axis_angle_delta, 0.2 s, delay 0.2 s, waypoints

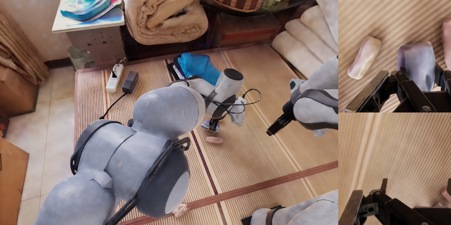R 307 -448 160, 3 6 -100, -34 94 4, 88. L 449 -265 27, -1 2 -100, -80 60 2, 43. Camera 88 59 794, 54 -16 -83, -29 -96 0

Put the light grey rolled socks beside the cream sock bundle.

right position: 0.2 -4.1 0.4; rotation: -0.90 0.44 0.00 3.6; gripper: 8.8
left position: 0.5 -0.7 -1.1; rotation: -0.69 -0.49 0.53 1.6; gripper: 0.4
